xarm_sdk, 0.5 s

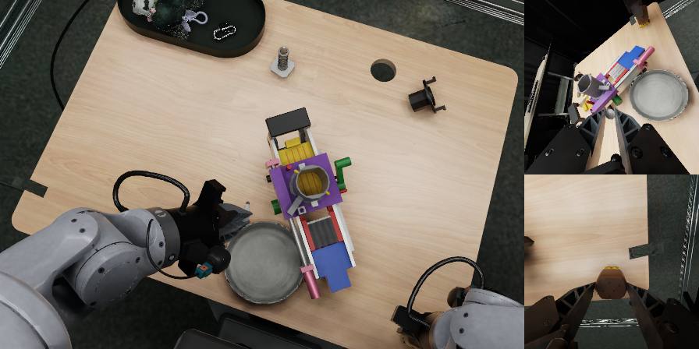R 176 -215 46, 0 1 -100, -14 -99 -1, 45. L 243 106 162, 53 -51 -68, -76 7 -64, 12. Camera 93 23 937, 27 9 -96, 33 -95 0
right.set_servo_cartesian([175.6, -215.1, 46.2, -179.4, -0.1, -7.9])
right.set_gripper_position(487)
left.set_servo_cartesian([243.5, 106.0, 161.9, -136.7, -20.6, -113.4])
left.set_gripper_position(130)

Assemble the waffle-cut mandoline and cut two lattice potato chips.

right.set_servo_cartesian([175.5, -214.8, 46.2, -179.4, -0.2, -7.9])
right.set_gripper_position(0)
left.set_servo_cartesian([258.3, 67.1, 174.9, -145.3, -33.9, -94.7])
left.set_gripper_position(0)
